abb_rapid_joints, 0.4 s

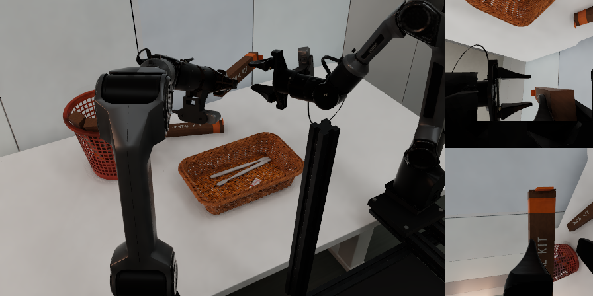R joints 24 101 -31 12 -54 84, 382 -139 253, 92 33 -20, -19 -6 -98, 54. L joints -38 106 -71 -75 30 -100, 371 -38 266, 36 -77 -52, 85 51 -17, 24. Camera -431 415 829, 67 -38 -63, -49 -87 0
T_ROB_R: MoveAbsJ [23.8,100.6,-31.1,11.8,-53.7,84.3], vmax, fine, tool0;
T_ROB_R: g_MoveTo 54.1;
T_ROB_L: MoveAbsJ [-37.7,106.2,-71.3,-75.2,30.3,-99.9], vmax, fine, tool0;
T_ROB_L: g_MoveTo 23.7;

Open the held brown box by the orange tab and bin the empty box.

T_ROB_R: MoveAbsJ [5.0,107.7,-32.4,-22.9,-61.4,99.1], vmax, fine, tool0;
T_ROB_R: g_MoveTo 55.3;
T_ROB_L: g_MoveTo 20.4;
